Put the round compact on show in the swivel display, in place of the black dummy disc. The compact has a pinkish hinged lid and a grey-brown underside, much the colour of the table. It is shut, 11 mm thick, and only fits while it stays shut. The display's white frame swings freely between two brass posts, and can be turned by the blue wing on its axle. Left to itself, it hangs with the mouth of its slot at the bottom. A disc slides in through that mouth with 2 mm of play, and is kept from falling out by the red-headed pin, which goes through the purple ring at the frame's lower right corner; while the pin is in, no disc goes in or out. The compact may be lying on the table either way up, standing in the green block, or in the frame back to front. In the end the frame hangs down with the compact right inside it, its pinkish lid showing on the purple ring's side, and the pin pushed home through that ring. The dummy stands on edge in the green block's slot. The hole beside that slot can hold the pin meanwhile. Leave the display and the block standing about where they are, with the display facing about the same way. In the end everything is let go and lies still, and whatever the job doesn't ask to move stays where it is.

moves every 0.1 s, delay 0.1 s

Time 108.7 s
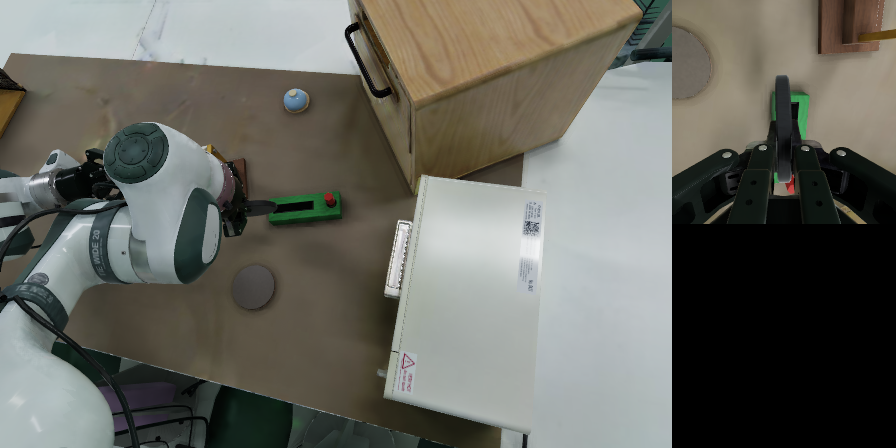C568 R424661319492598520492479597012e431562191 L358663347598501517488434574015e266571263

R519513520488503497490
R517511519489504496490
R515509518490503496490
R513506516491503497490
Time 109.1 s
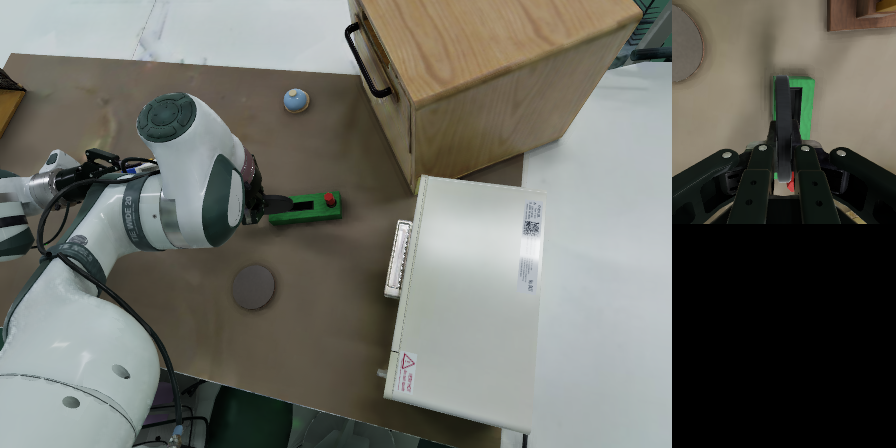C568 R431667324495599510493490599012e437564203 L358663347598501517488434574015e266571263

R511503513492503497490
R510500511494503497490
R509499509494502497490
R509499508495502497490
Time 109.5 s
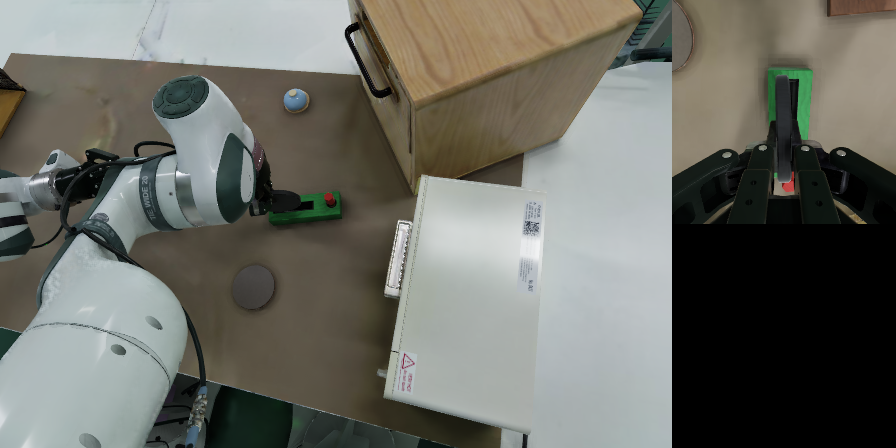C568 R433670327497600505495495600012e441566210 L358663347598501517488434574015e266571263

R509499508495502497490
R509499508495502497490
R508498507495502498490
R507496505496502498490
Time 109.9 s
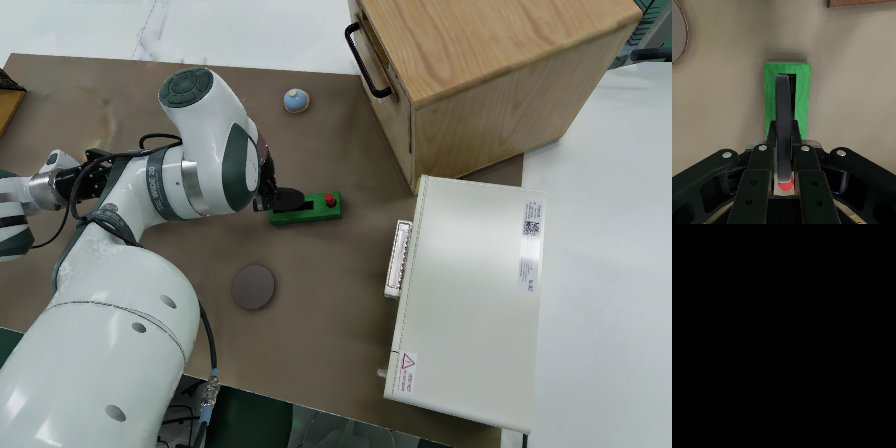C568 R434672329498600502495498600012e442567213 L358663347598501517488434574015e266571263

R506495504497502498490
R506494502497502498490
R505493501498502498490
R505493500498501498490
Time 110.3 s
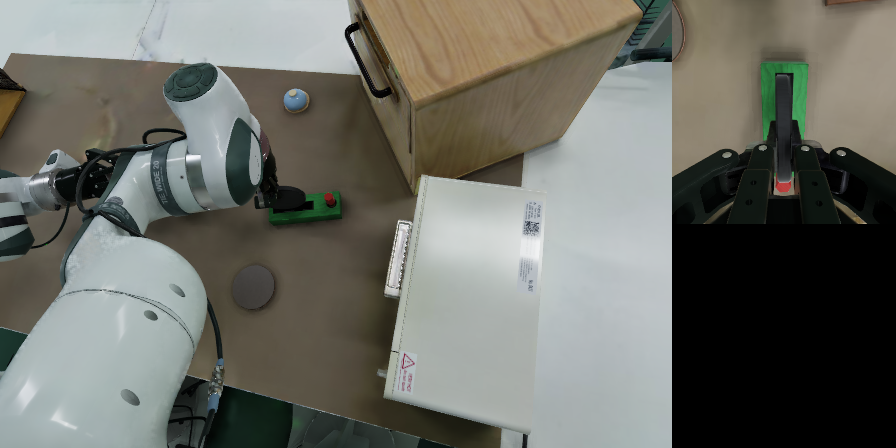C568 R435672330498600501495499600012e443567215 L358663347598501517488434574015e266571263

R504494501
R502497501
hold
hold
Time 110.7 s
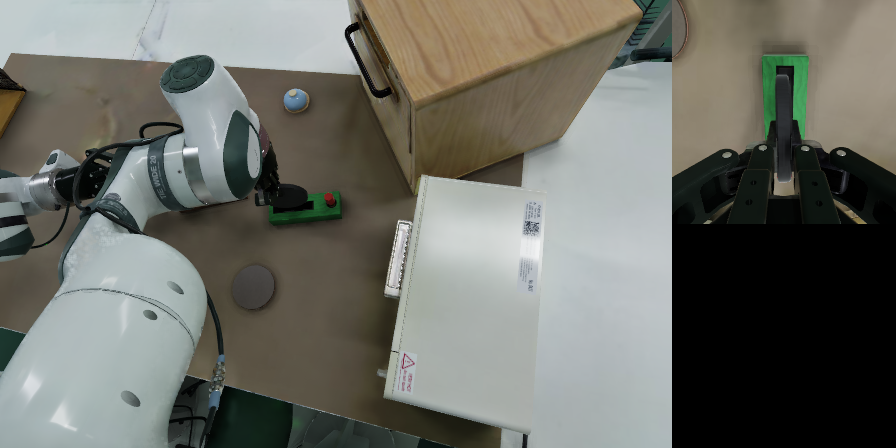C568 R436670330499600500496500600012e444568215 L358663347598501517488434574015e266571263

hold
hold
hold
hold
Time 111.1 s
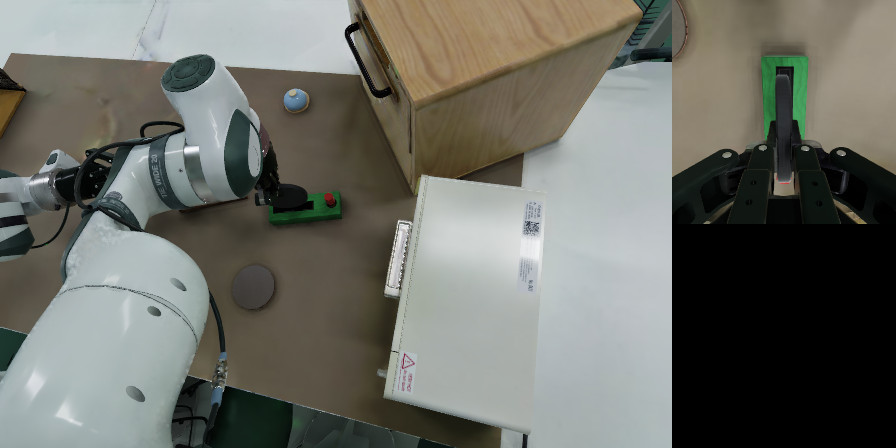C568 R436671330499600499496501600012e444568216 L358663347598501517488434574015e266571263

hold
R500502499
R500504500
R500511500
R500517500
R500522501
R499526501
R499526502
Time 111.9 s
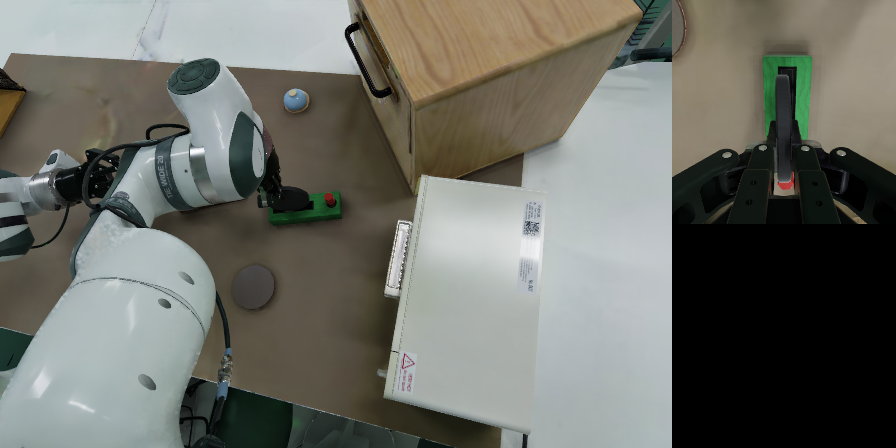C568 R436675330499600498496502600012e445569218 L358663347598501517488434574015e266571263

R498526501
R498523498
R498519498
R499513498
